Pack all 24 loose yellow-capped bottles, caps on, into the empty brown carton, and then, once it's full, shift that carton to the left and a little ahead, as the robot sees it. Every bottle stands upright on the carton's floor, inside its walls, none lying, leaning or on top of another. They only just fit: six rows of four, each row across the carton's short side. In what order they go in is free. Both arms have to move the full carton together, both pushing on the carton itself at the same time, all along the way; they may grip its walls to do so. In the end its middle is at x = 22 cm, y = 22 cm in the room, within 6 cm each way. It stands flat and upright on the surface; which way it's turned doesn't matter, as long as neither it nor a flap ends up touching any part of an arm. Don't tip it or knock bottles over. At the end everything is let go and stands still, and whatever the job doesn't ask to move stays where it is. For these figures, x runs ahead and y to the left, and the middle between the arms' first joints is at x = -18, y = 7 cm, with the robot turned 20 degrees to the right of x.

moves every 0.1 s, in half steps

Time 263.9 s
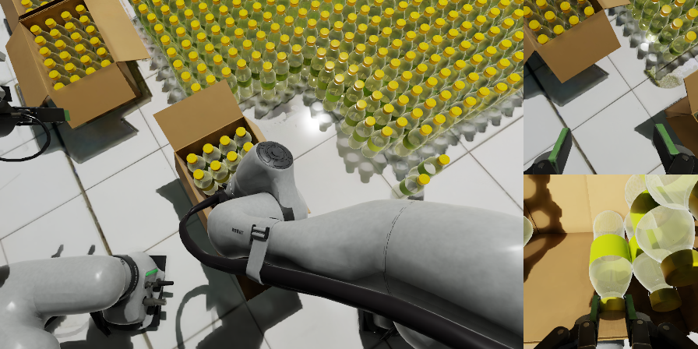C574 R465690274459587475549498413030e570563240 L379632329500588548600500499091e394589179

R504514494
R504512494
R504510494506500500490
R504508494
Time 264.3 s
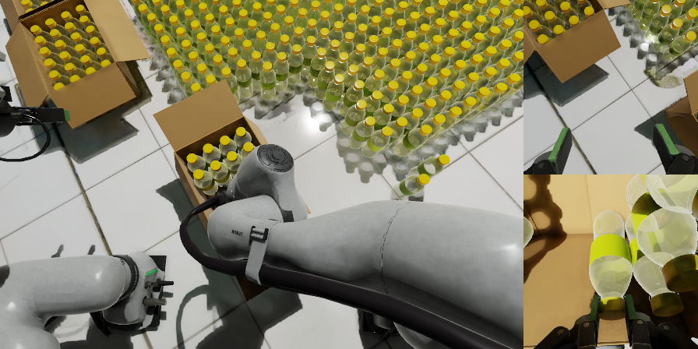C574 R465691273458588476549499413030e569563240 L379632329500588548600500499091e394589179

R504506496
R504504496
R504502496
R504502496
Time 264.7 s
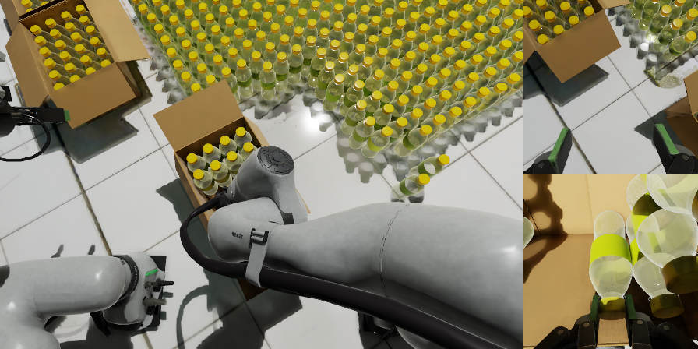C574 R465691273458588477549500413030e569563240 L379632329500588548600500499091e394589179

R504502496500500500514
R504502496500500500508
R504502496500500500508
R504504498
